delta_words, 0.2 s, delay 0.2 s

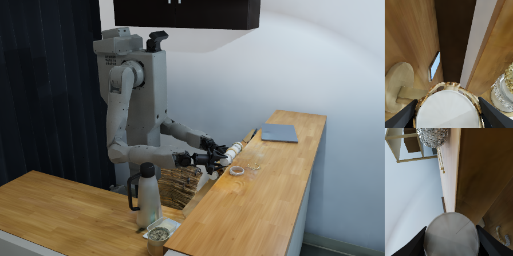R 164 750 1561, 98 14 14, -16 98 10, 49. L 205 845 1766, 52 15 -84, 15 -98 -8, 62. Base. Head 0 40. Camera 960, 0 34 94, 100 0 0

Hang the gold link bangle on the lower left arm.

R tipaway 0 close 5 L left 11 near 16 tipaway 0 close 4 B500500500
